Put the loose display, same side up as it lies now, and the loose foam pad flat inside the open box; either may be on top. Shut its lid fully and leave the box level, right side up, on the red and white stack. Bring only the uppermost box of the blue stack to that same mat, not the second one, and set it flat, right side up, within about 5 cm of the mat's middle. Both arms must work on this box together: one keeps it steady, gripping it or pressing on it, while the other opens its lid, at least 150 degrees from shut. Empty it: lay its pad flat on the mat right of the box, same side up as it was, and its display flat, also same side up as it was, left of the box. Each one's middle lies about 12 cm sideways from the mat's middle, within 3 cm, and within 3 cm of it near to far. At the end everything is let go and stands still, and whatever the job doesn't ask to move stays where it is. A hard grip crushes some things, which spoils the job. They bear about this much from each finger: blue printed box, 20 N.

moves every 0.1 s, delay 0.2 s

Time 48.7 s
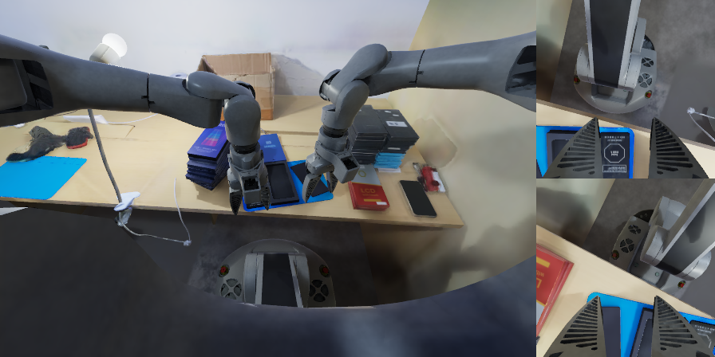C546 R539637363500600500409500458086e598533320 L486637348500600500402500479086e413515321 E500547

B521501500
B521501500
B521501500
B521501500
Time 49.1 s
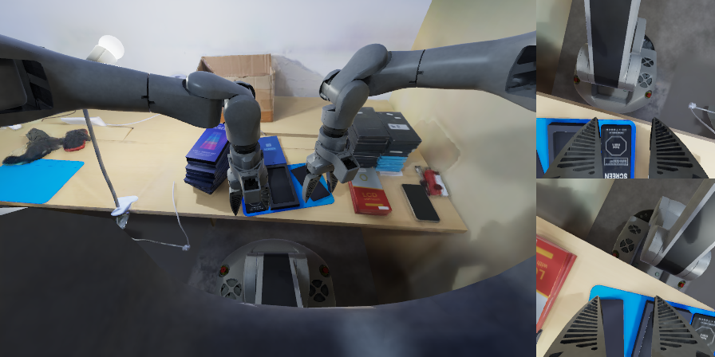C547 R542639361500600500409500459086e600536317 L488639347500600500402500480086e416517320 E500547

B521501500
B522501500
B522502500
B522502500
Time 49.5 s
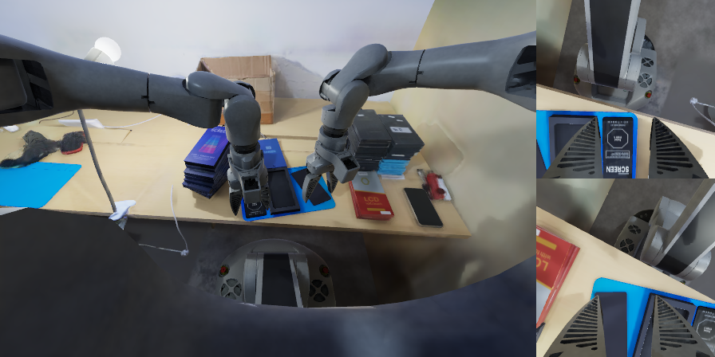C547 R540640359500600500409500459086e599536315 L487640344500600500402500479086e415517317 E500547

B521502500
B521501500
B521501500
B521501500
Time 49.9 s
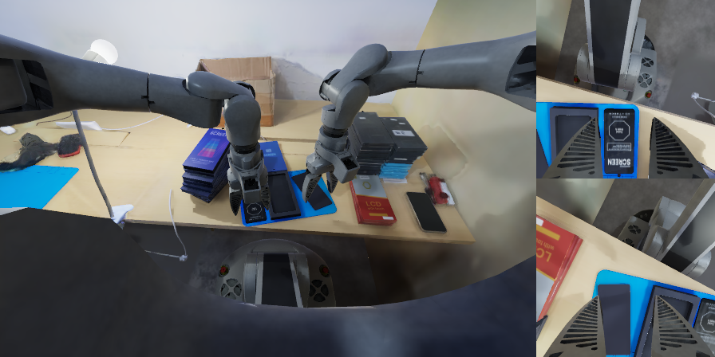C548 R541640358500600500409500459086e599536314 L487640344500600500402500480086e415517318 E500547

B521501500
B521501500
B521501500
B521501500
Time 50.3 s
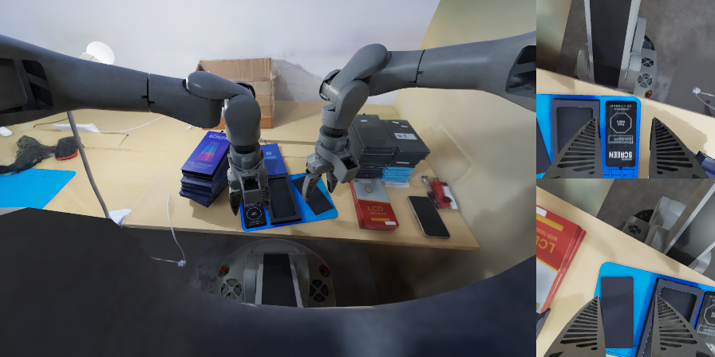C547 R540640359500600500408500460086e598536315 L487640345500600500402500480086e414517319 E500547

B521501500
B522501500
B522501500
B517501500
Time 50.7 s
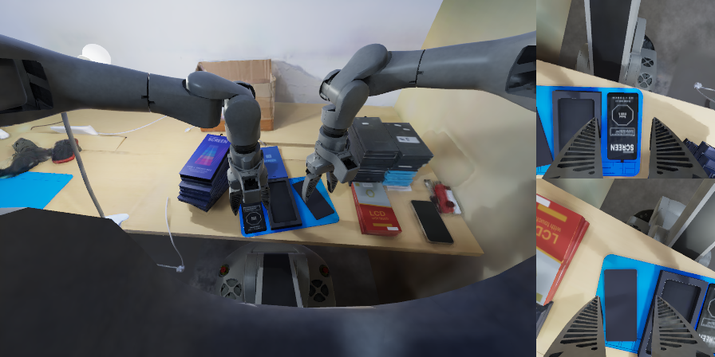C547 R538638360500600500409500460086e597534316 L485638346500600500402500480086e413516320 E500547

B511501500
B507501500
hold
hold
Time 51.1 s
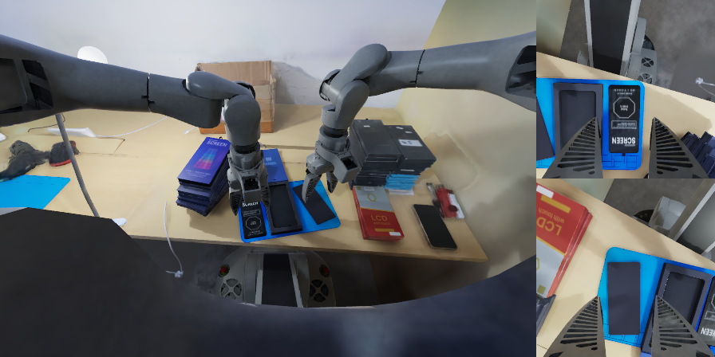C547 R542639360500600500408500460086e600535315 L489639345500600500402500480086e416516320 E500547

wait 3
R499511506501499501500 L499511506500501500494
R498519511 L498520510500501500494
R499521509 L498523509
R498517507 L499519506e514493507
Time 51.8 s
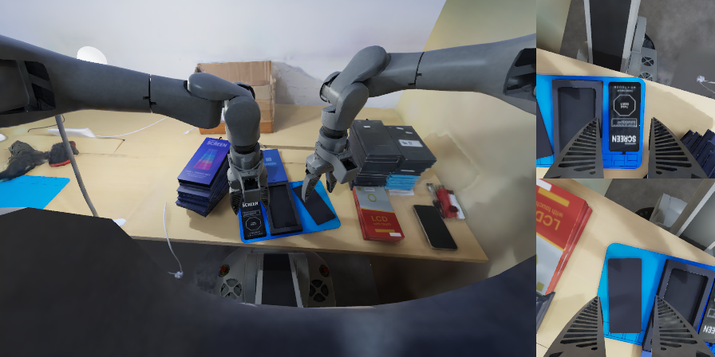C547 R542641361499600501408500460086e599536315 L488641347500600500402500480081e417517320 E500547

R499512504 L499513504e514487507
R499510502 L502503510
R499509501 L502506505
R499509501 L501509500
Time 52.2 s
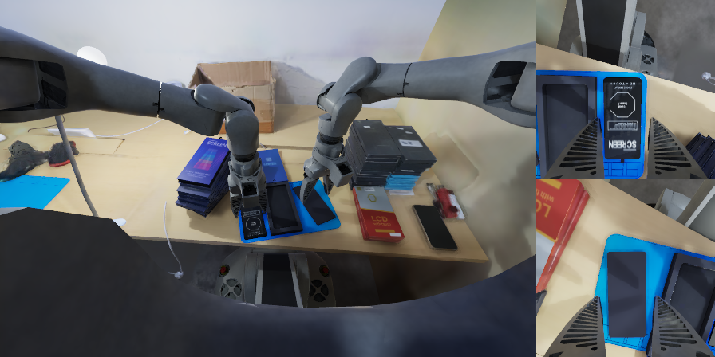C547 R542647364499600501408499460086e596540316 L487648349499600500402499481079e421516322 E500547

R500505501 L501507499e509493504
R500505500e498497502 L500506500e510490504
R500506500e498497502 L503501505
R501505504 L502504503
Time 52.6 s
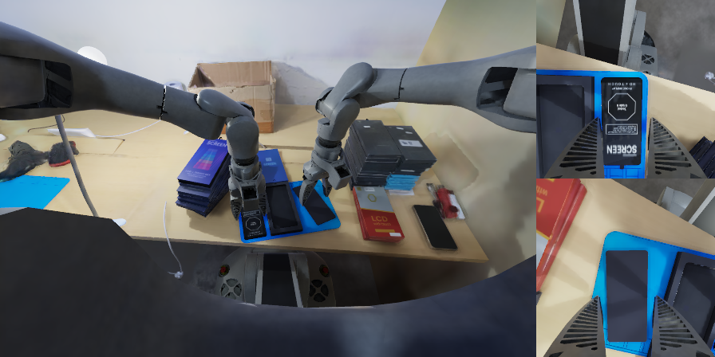C547 R541651364499600500409499459086e595542316 L487652349499600499402499481079e423516323 E500547

R501505503 L501507500
R501505501 L500506499
R501503500 L500503500e505496502
R501502501 L500502501e505495502
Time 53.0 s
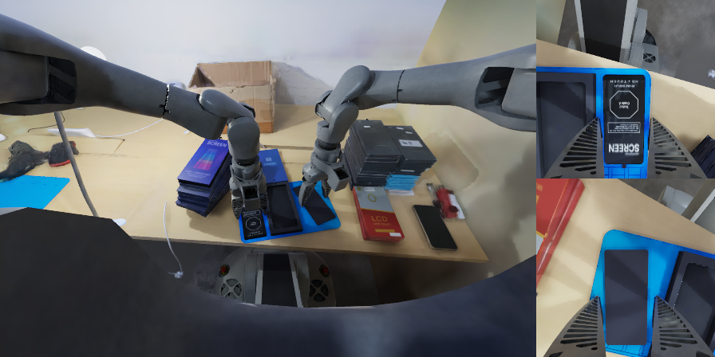C547 R541652364499600500409499459086e595541316 L488653350500600500402500481079e425515324 E500547

R501502501 L502498503
R501502500 L501499502
R502501500
hold
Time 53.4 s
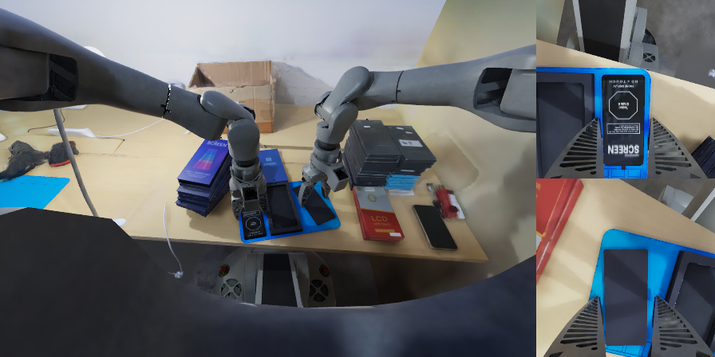C547 R541653364499600500409499459086e594541316 L487653350499600500402499482079e426514324 E500547

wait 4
L500501500
L500502500
L500502499
L500503499
L500503499
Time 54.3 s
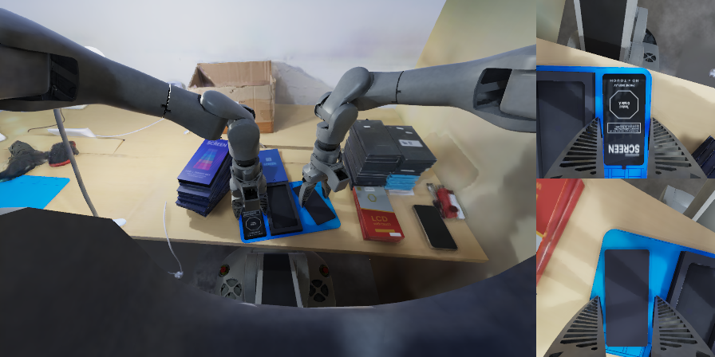C547 R541653364499600501409499459086e594542316 L488654350500600500402500481079e427514324 E500547

L500503500e506496502
L500503500e506496502
L500500500
hold
hold
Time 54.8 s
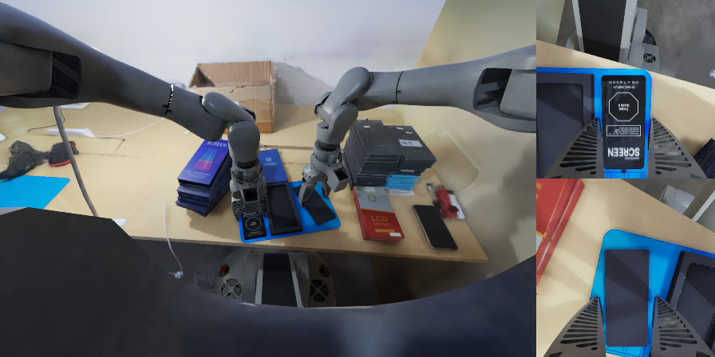C547 R541653364499600501409499459086e594542316 L488655349499600500402499481079e428513325 E500547

hold
L500500500500500500485
L500501500500500500485
L499500500500500500493
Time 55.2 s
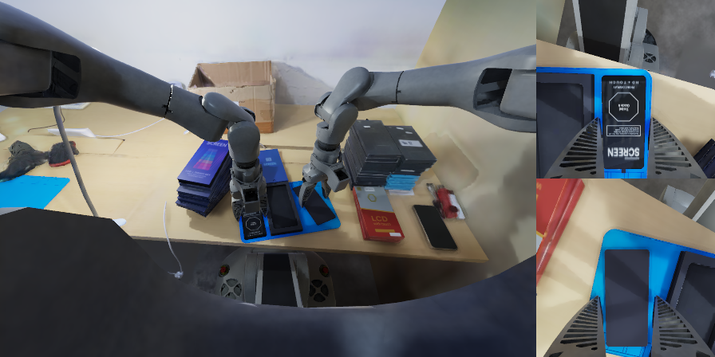C547 R541653364499600501409499459086e594542316 L488655350500600500402500481076e428513325 E500547

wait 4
R500501500
R500502500
R500503500
R500503500
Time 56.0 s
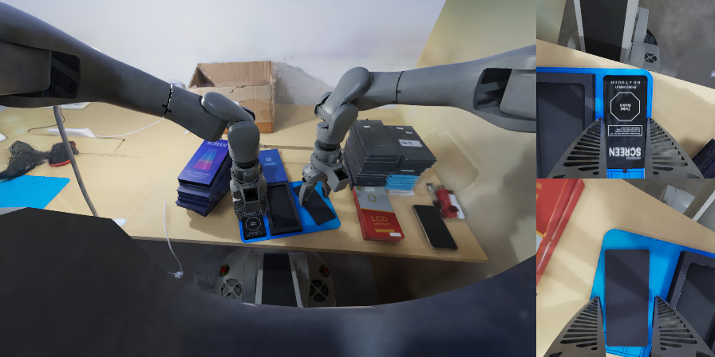C547 R541653365499600501409500459086e594542316 L488654350500600500402500481068e428513325 E500547

R499503500
R499503500
R500503500
R500503500
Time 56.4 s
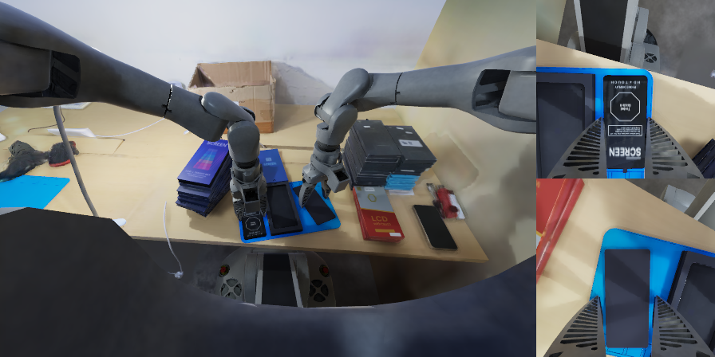C547 R541654365499600501409500459086e594542316 L488654350500600500402500481068e428513325 E500547

R499503500
R499503500
R500500500
hold
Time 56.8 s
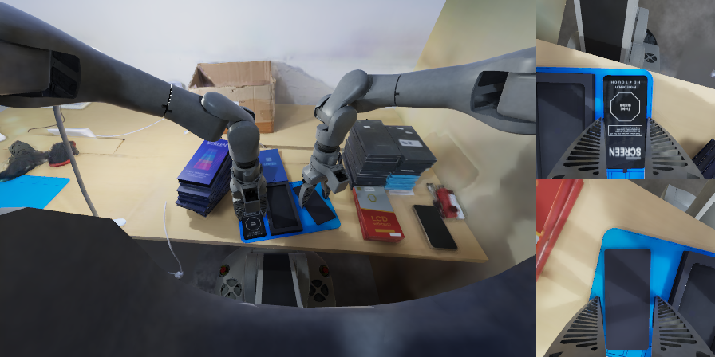C547 R541654365499600501409500459086e594542316 L488654350500600500402500481068e428513325 E500547

hold
R500498500
R500498500
R499499500500500500479
R499500500500500500479
R499500500500500500490
R499500500500500500495
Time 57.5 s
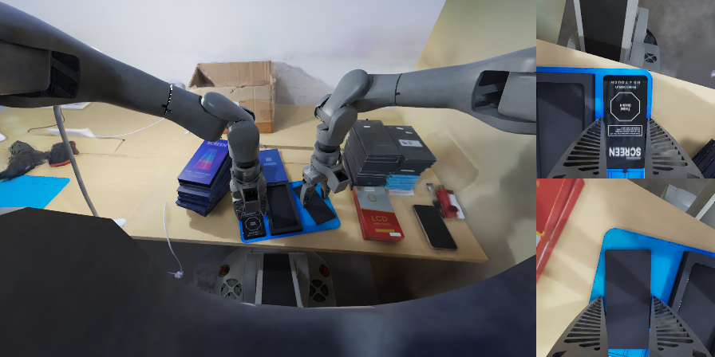C547 R542654365499600501409500459072e594542316 L488654350500600500402500481068e428513325 E500547

hold
hold
R499496500500500500506 L500496500
R499492500 L500492500
R503487501499500503500 L504481502
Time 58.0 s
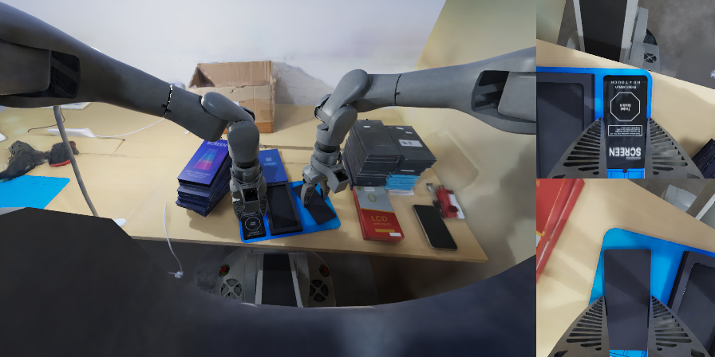C547 R542654365500600501409500459069e594542316 L487654350500600500402500481068e427513324 E500547

R508483502499500505500 L507471503
R514481504499500507500 L520479508500501500500
R515481505499500508500 L531491511e530494509
R516483504499501506500 L532498510e533497509
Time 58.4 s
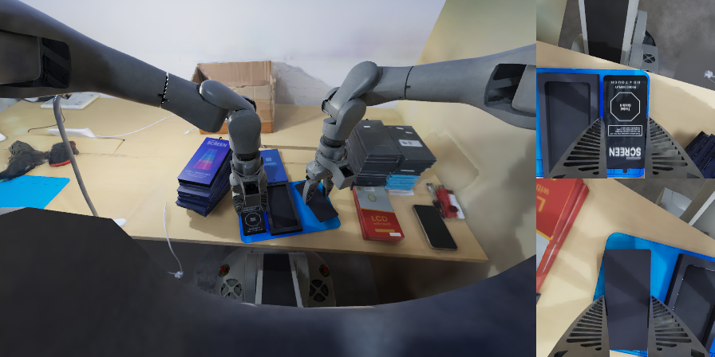C547 R543649364494600499409495459069e598540315 L489647351499600500402499481068e428509324 E500547

R509490503500501503500e510488498 L533498511500502499500
R503496502e504488501 L533499510
R500496506 L529501506
R499497505 L521501503
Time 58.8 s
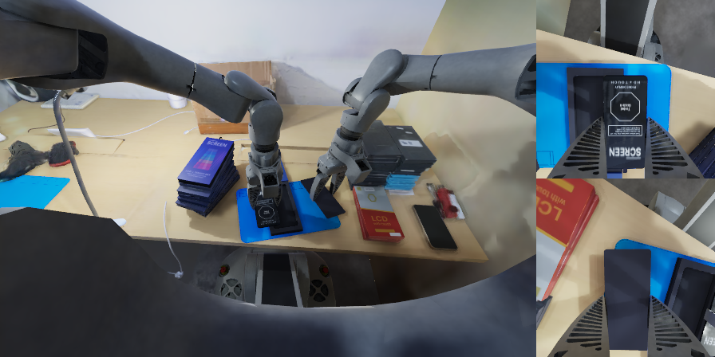C547 R547645364488599498409488459069e603537313 L501646355499600501402499483068e439509327 E500547

R500499503 L517502503e522499502
R500499502 L515504502499501500500e522498501
L515502504
Re499491503 L513502503
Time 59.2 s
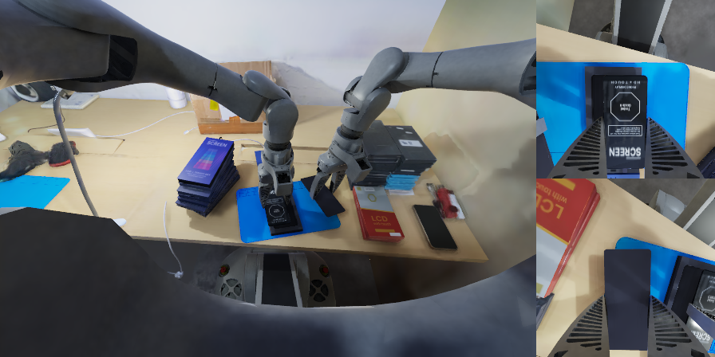C547 R547644365487599499409488459069e604535313 L508647357499600500401499483068e447510328 E500547

Re499490503 L510502500
R497496504 L508504498
L506506498
R499501497 L504507498e507499500
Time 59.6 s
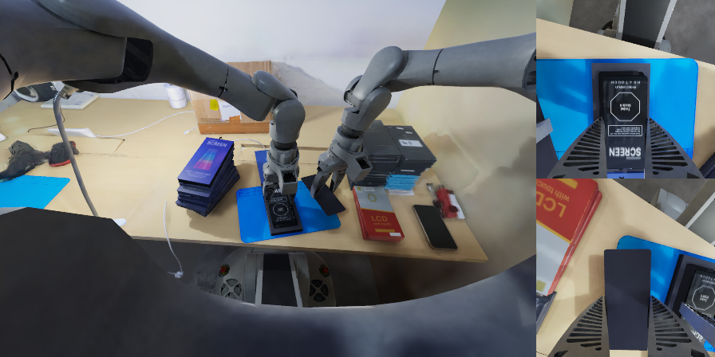C547 R548644366488599499409489459069e604533313 L511648359498600500401498484068e452511328 E500547

R500501498 L503506499e507498500
L505500501
L505499500
L503499499
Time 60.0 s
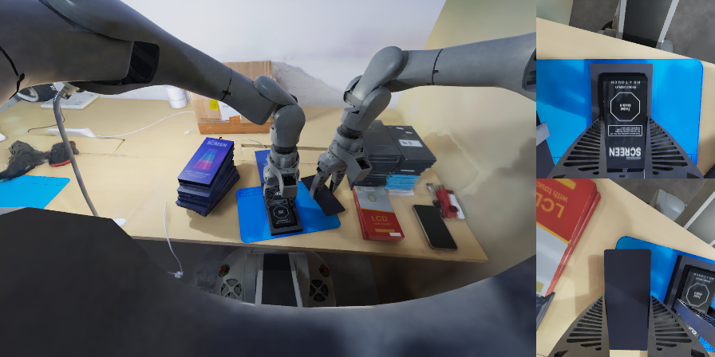C547 R547644366487599499410488459069e604533313 L511651358498600500401498484068e454511328 E500547

L503499499
L503499499
L503499499
L502499500
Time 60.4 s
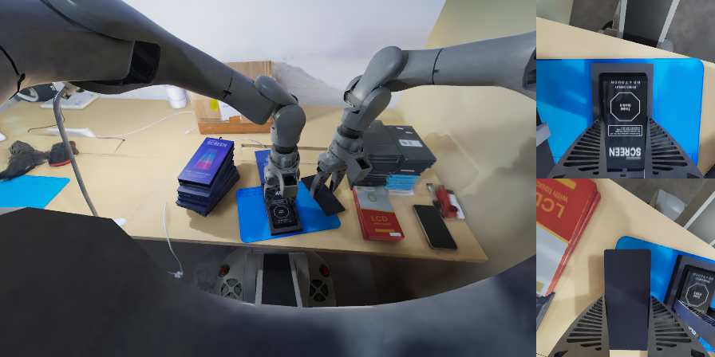C547 R547644366487599499409488459069e604533313 L511651359499600500401499484068e454511328 E500547

hold
hold
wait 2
L501500500500500500514
L501500500500500500514
